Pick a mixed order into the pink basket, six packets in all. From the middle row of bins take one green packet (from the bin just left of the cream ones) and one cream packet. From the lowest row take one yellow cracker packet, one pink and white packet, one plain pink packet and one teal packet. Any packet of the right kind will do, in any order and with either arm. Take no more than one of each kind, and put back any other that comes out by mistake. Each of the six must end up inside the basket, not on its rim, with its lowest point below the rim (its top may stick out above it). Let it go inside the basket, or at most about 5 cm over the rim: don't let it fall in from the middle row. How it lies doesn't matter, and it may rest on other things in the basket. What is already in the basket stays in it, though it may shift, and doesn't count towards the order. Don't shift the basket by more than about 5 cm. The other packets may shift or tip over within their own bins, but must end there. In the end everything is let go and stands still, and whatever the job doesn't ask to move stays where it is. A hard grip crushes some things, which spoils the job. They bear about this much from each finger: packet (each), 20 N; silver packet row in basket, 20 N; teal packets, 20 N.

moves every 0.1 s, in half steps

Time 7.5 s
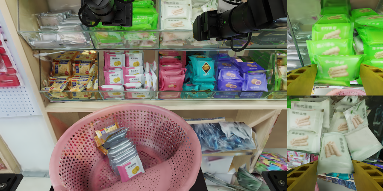C533 R543537387485539591598498517056 L474530398496542590600505502076

R500496500500500500495 L497500498499500502508
R500498500500500500495 L497500498
R500498500500500500495 L497500498
R500498500500500500495 L497500498
L496500499
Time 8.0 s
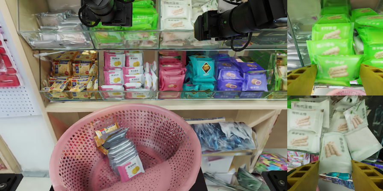C533 R543537387485539591598498517051 L474530398496542590600505502076

L496500499
R500498500500500500508 L497500498
L497500498
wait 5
R499490492 L497488490
R499482482 L498476483
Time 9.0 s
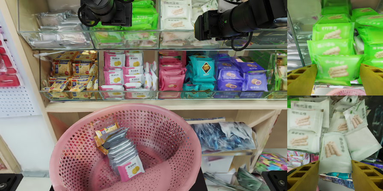C533 R543536387485540590598497517051 L474529397495543590600506502076

R501476456 L497470450
R503472430 L500462423
R499484394500500500500 L502494387499512494500
R498500372497498498500 L496526365493524492500
R481544381488486493500 L482566374487542490500
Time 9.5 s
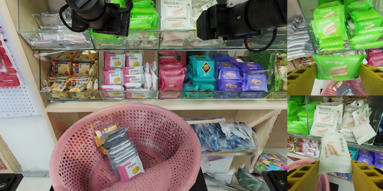C533 R538531367475540588596500527051 L473532377502548588599512491076

R467580403478476489500 L486592392480556487500
R447614438473464482500 L504616411474570485500
R427638453468452479500 L527620420472580484500
R409654457466440475500 L548624426472586487500
R395652460467432478500 L557626427474588488500
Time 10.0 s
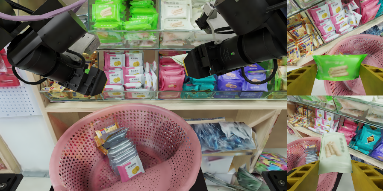C533 R528552355460558571586496551051 L463562358530568567586511450076

R397652461472432481500 L559624437478586489500
R401650459475432486500 L557624443481584488500
R407650458480434487500 L559614451486580485500
R413648460483436490500 L564604458490576483500
R423638463488442493500 L566572472497562480500
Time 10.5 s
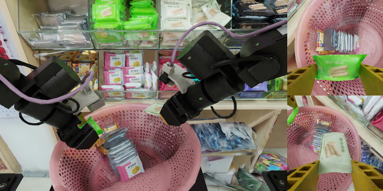C533 R513582349450575543562496579051 L462595347544583534556504418076

R432628464490446497500 L565540483502550477500
R449594472494458501500 L564496498507532470500
R460566480496468505500 L558476506510520470500
R475534486500480507500 L548472509509512474500
R487520490501488506500 L538476509508510479500
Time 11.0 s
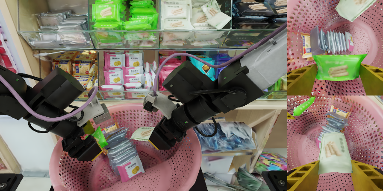C533 R505596346443577530545498590051 L466600344552581527544501410076

R499518492499492502500 L531480508506508482500
R505522494498494499500 L530482507505506484500
R509526492498496496500 L527484508505504486500
R510526493 L522486507504502488500
R509524494 L518488506504502491500
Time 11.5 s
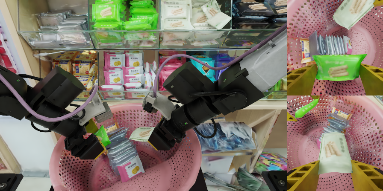C533 R505597345442576529543498590051 L468599345556578526541501409076

R506516495 L512490504503500492500
R501506498 L506494505
hold
hold
hold
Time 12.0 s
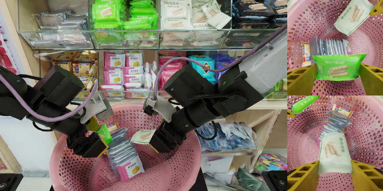C533 R506598345442577528542498591051 L470598345559576527541500409076

hold
R503496500500500500534 L497494500500500500514
R503488500500500500534 L497488500500500500511
R504472501500502500519 L496474499500498500505
R506456502 L496460499
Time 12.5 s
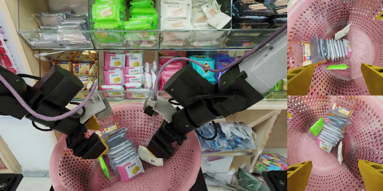C533 R506598345443578528542498591084 L469597345559576527541500409087

R512412514502514507500 L482420507502488497500
R514368525505528514500 L472388517503476492500
R531352558516564525500 L433386543512442484500
R554360585524596531500 L395406564516410479500
R578404616534622528500 L365458591522384481500
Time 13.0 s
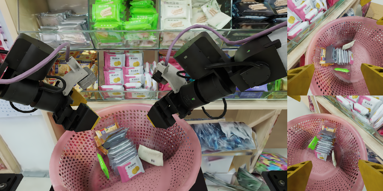C533 R510577353445567549566499575084 L462576351560564548563499422087

R588432633540636527500 L352496612525370484500
R580452650543632522500 L364520628524376491500
R573462659546624519500 L385512641530386490500
R558468633539594514500 L424490618530416487500
R546464602532568514500 L457480588528444486500
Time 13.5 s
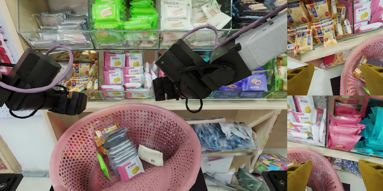C533 R521576379490550586599493515084 L441582373516556582597506477087

R526460552523538512500 L480470550522468487500
R511460526517522510500 L490474527516482489500
R504466511512514507500 L493478512510488493500
R504472508509510504500 L492484507508492496500
R502474507509510504500 L491488506507492498500
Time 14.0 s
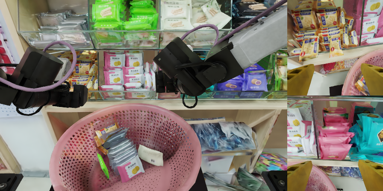C533 R523573383497545589600497505084 L440579378512549586599503485087

R504478505508508503500 L492490504504492498500
R502482504506506502500 L493494502504494498500
R502490501 L494496501
R503496500 L497496500
hold
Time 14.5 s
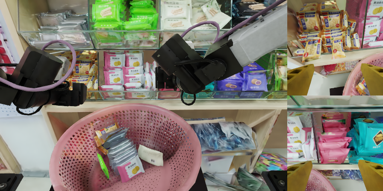C533 R524571384500542591600498501084 L439578378509547588599502488087

hold
hold
hold
hold
hold
R498504506 L501506506499500502469
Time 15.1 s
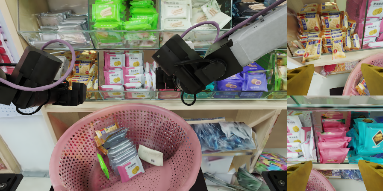C533 R524571384500542591600498501084 L439578378509547588599502488079

R498508513 L503510512499500502469
R493516532 L505518526499500502484
R490524547 L509524539
R491528553 L515526541
R489520549 L522520541501508498500
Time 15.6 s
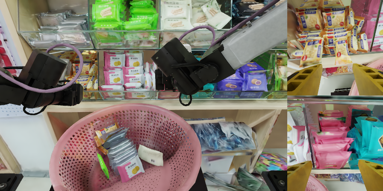C533 R524575390502542591600495500084 L438583383505548587600503492056

R489508539501494506500 L525512536502510497500
R489504532501494506500 L525506534502508497500
R490502523501496506500 L522500521502508497500
R491504516 L521494516502508497500
R490506510 L519490512502508497500
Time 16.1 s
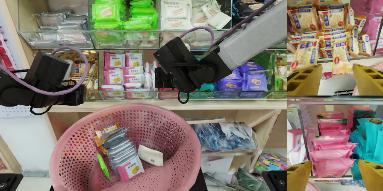C533 R524575393501541591600496500084 L439585387507548588600503491056

R491504508 L516494509501506498500
R492504507 L514496508
R492504507 L512496507
R494502508 L512496507
R496502505 L511494506
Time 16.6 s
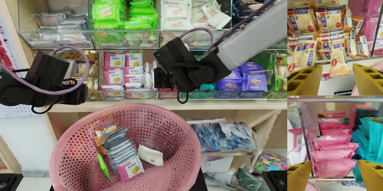C533 R523576394500542591600497501084 L441584388509548587599502489056

L506496505
hold
hold
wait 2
R500500500500500500495 L498500499500500500495
R500500500500500500495 L498500499500500500495
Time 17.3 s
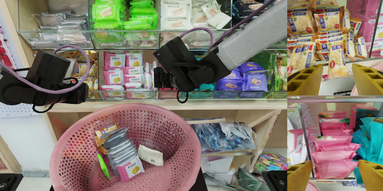C533 R523576394499542591600498502081 L441584388510547587599502488053

R500500500500500500495 L498500499500500500495
R500500500500500500495 L498500499500500500495
R500500500500500500495 L498500499500500500495
R500500500500500500495 L498500499500500500495
R500500500500500500495 L498500499500500500495
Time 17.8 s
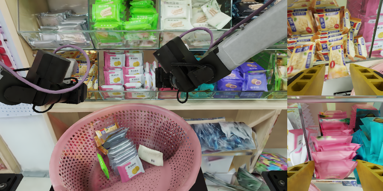C533 R523576394499542591600498502073 L441584388510547587599502488044

R500500500500500500495 L498500499500500500495
R500500500500500500495 L500500500500500500495
R500500500500500500495 L500500500500500500495
R500500500500500500495 L500500500500500500495
R500500500500500500495 L500500500500500500495
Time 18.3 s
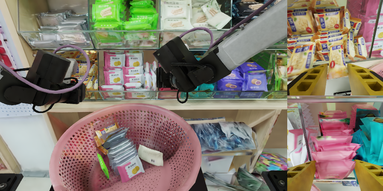C533 R523576394499542591600498502067 L441584388510547587599502488035

R500500500500500500495 L500500500500500500495
L500500500500500500495
R500500500500500500508 L498500499500500500495
hold
hold
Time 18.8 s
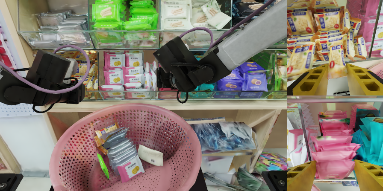C533 R523576394499542591600498502066 L441584388510548587599502488031

L498500499500500500508
hold
hold
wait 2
R501488496 L500490490
R500478490 L499480482
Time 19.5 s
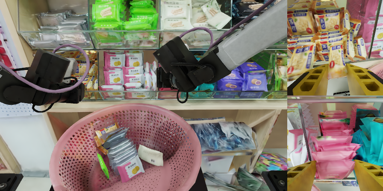C533 R523576394499542591600498502066 L441583388510547588599501488031

R501458468 L499470452
R504442451 L497466428
R499436407497490500500 L514474391489512504500
R496438375494480501500 L522488370483524510500
R484468358481450496500 L554508368470554520500
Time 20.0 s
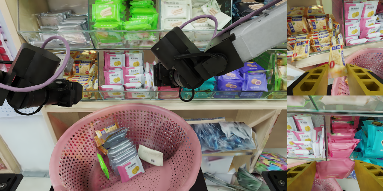C533 R518567380488545589599500513066 L448574370525548584596498472031

R478504356468426489500 L578518379464578525500
R470550363458404476500 L596548392461598533500
R454576364455388467500 L608574391461614539500
R449610375460388463500 L596608402468610536500
R450634380466390465500 L581622415476602529500
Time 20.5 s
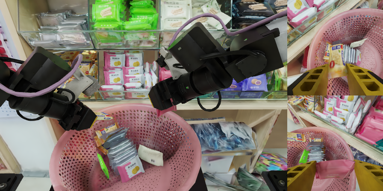C533 R510575357453566558577498564066 L464587352551572547565503424031

R462644404476408472500 L557594440485576514500
R468642426483422480500 L537568460492554504500
R475602449489444492500 L530526477498532496500
R478562469496462502500 L526504489500518493500
R480520483498478509500 L519498494500510493500
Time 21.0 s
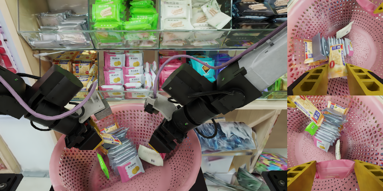C533 R507598346446579530546497589066 L468597346557577529543501410031

R488504489500486510500 L511502496500506497500
R496502492499492504500 L506506495
R505506494 L504508495
R508508493 L502508497
R509508494 L502506497
